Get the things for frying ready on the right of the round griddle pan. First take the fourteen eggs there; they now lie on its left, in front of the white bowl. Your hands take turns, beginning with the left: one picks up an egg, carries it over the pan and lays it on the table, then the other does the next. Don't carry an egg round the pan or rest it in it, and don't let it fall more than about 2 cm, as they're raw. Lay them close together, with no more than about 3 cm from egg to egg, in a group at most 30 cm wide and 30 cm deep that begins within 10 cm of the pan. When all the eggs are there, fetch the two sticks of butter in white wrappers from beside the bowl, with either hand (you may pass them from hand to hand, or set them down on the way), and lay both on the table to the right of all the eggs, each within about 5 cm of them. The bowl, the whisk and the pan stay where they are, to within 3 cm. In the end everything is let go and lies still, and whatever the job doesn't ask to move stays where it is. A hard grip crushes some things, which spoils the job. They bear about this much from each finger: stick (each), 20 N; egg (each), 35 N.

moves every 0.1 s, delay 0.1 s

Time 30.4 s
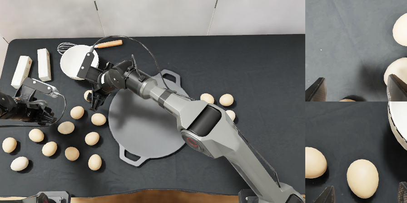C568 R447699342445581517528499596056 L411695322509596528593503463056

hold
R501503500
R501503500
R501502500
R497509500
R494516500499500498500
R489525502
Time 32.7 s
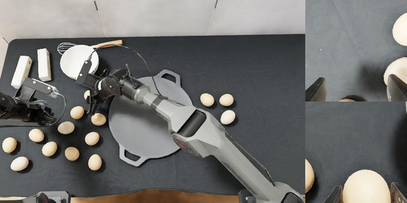C568 R442712343445582516528500596041 L411696322509596528593502463056

R518459504500501498505
R537459502498502497500 L505501502500502500500
R554465499496502496500 L511501503500504500500
R574479500494503495500 L525503506499510500500
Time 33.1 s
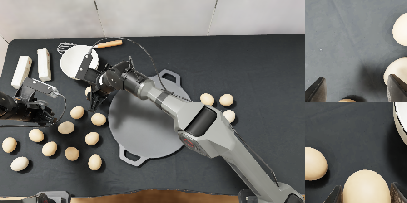C568 R448700341447583515528501596041 L411696322509596528592502462056

R584487501494504495500 L538505509498515500500
R588494501496505496500 L546505511498518500500
R589497501497506497500 L548505513499519500500
R588498501499507499500 L536505511499515500500
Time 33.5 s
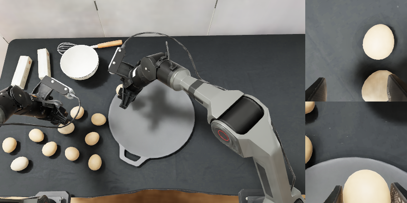C568 R476696340453588511532506594041 L423697324514596524585501447056

R588498501499508500500 L525505509499510500500
R588498501501510500500 L513503506499506500500
R588499500502511500500 L506500505500503501500
R588499500504513500500 L503499504
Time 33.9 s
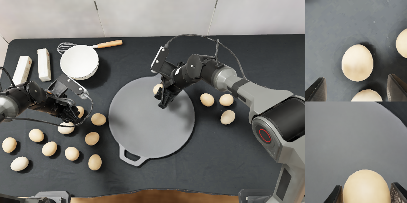C568 R507695340455588514542507591041 L430699326517596521579499439056

R588500500505515500500 L501499504
R588500500505518500500 L500499504
R589500499505519499500 L500499504
R589503499505521498500 L500499503
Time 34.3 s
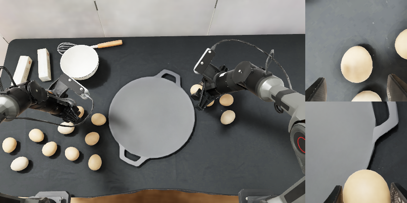C568 R536695339459588526558503582041 L431699326517596521579500438056

R589506498504522497500
R581516496500521497500
R573524495496520498500
R550529495496512499500
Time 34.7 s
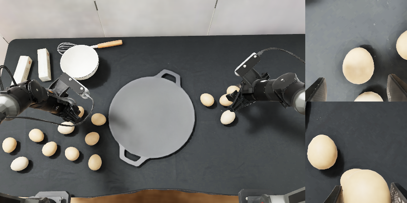C568 R565698338470588538576498565041 L431699327516596521578500438056

R531533496497506500500
R514530496
R505527497
R501519500
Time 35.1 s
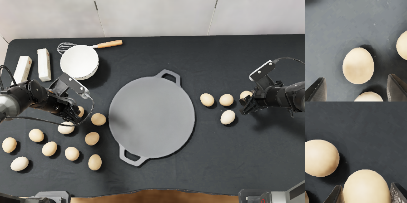C568 R576707338474589538581498558041 L431699327516596521578500438056

R499513502500499501500
R499507501
R499505500
R499504499
